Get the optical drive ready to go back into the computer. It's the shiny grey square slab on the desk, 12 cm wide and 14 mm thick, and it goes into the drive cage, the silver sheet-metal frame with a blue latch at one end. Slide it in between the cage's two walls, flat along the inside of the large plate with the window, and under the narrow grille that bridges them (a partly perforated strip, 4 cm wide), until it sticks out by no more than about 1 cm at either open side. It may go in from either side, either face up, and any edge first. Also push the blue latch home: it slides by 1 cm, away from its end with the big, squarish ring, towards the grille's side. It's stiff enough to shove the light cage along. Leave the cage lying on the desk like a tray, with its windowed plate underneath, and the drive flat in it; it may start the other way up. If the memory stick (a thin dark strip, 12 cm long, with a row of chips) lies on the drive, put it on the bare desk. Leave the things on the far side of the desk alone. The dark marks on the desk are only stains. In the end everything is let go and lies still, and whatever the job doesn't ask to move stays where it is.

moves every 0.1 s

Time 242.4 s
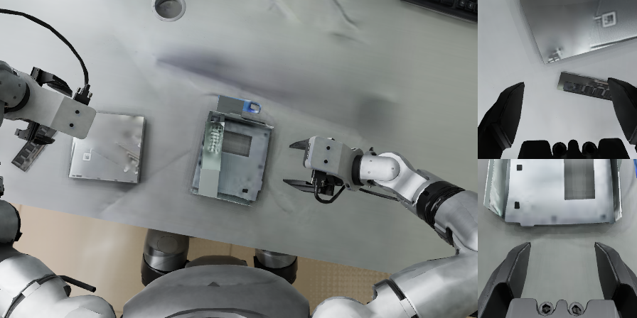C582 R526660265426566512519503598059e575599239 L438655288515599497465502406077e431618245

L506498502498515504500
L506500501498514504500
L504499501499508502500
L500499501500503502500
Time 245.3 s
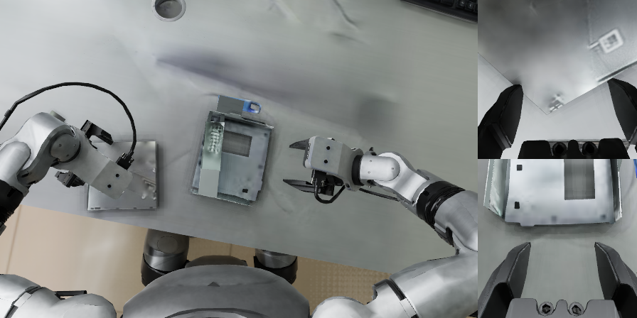C582 R526660265426566512519503598059e575599239 L450670268512599492445499416077e424618234

L512501473499503498500
L515501472499504498500
L516501468499504498500
L511501472498504499500
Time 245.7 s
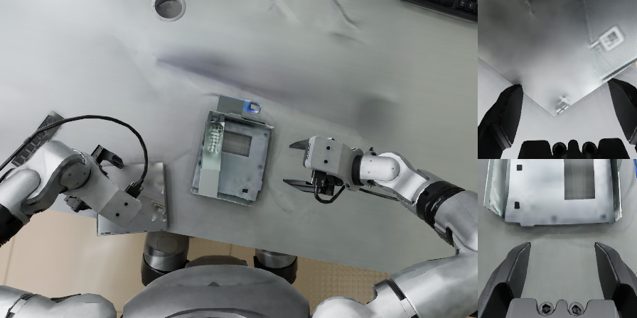C582 R526660265426566512519503598059e575599239 L454670260513599490442500419077e422616230

L506501486
L501501495
L497486497500500500500
L495471498
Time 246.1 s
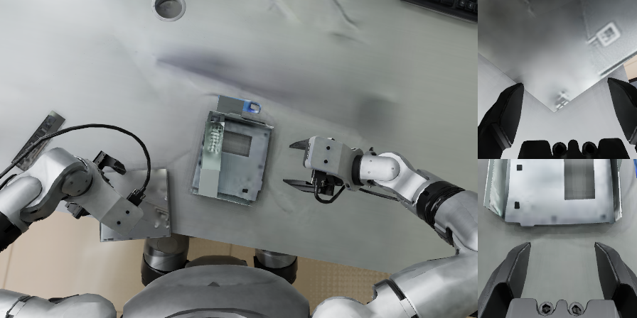C582 R526660265426566512519503598059e575599239 L454667257513599491440500420077e421613227

L494471496507500494469
L494481493513501489469
L493489491517502486482
L497490492518504485500
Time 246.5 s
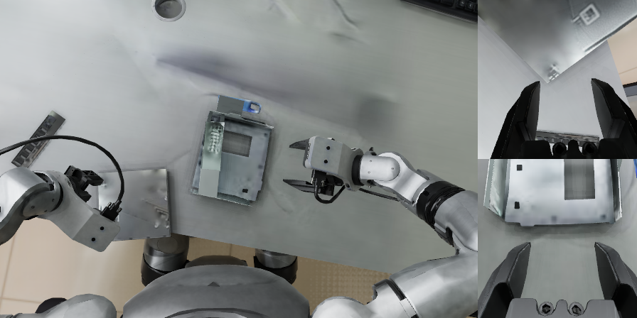C582 R526660265426566512519503598059e575599239 L449660254523597507442520421047e420601218

L498492489518504485500
L497495485517503486500
L497498480517503486500
L497500477516502486500
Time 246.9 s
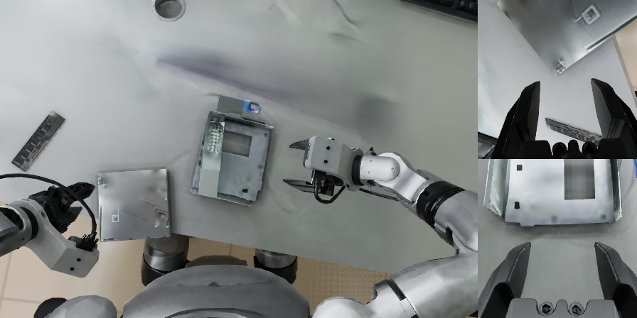C582 R526660265426566512519503598059e575599239 L447658249540587530446549432047e423591211

L497502472516502487500
L497504469516501487500
L497505466516501488500
L498505464515501489500
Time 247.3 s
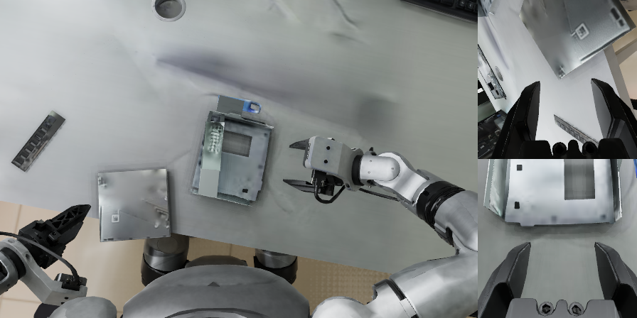C582 R526660265426566512519503598059e575599239 L446658242553571546454570446047e424589209

L498505465514501490500
L498505468512501491500
L497505471509501493500
L496504478504500497500
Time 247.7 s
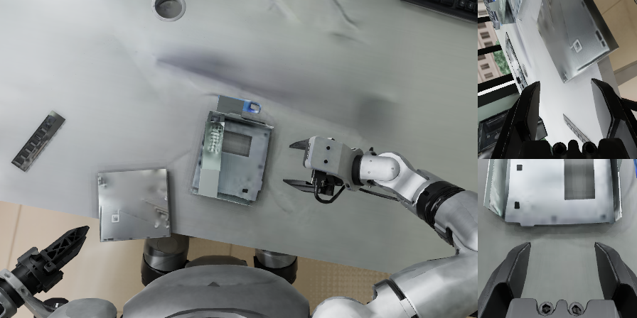C582 R526660265426566512519503598059e575599239 L445661233562552558463585464047e422595211

L497503480502500498500
L498503480501500497500
L498504479501500496500
L497504480501499497500
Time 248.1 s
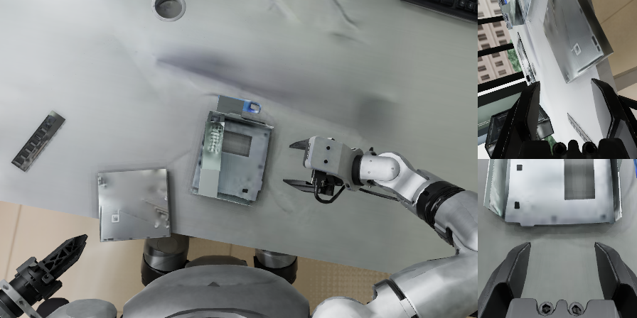C582 R526660265426566512519503598059e575599239 L445661230565545561466589470047e421598212

L498504480501499497500
L497504480501499498500
L497503482499499498500
L496503485
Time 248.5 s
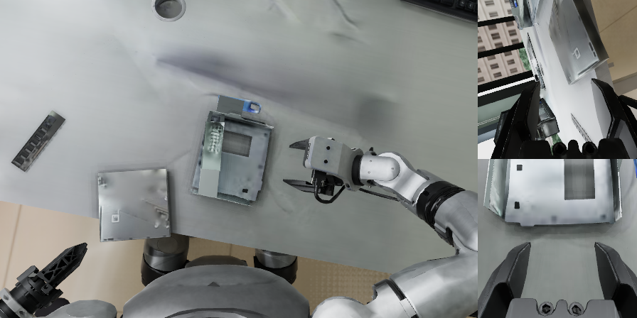C582 R526660265426566512519503598059e575599239 L445662227567538564470593477047e420603212

L497503487496499500500
L498503487495499501500
L498503487495499501500
L498503487494499501500
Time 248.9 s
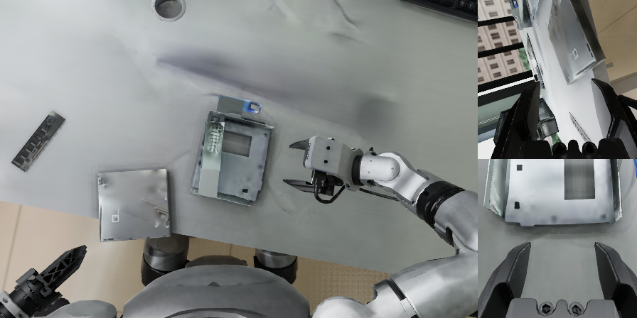C582 R526660265426566512519503598059e575599239 L444662225567539563470592475047e420603212

L498502491496499500500
L499501495
L499501497
hold
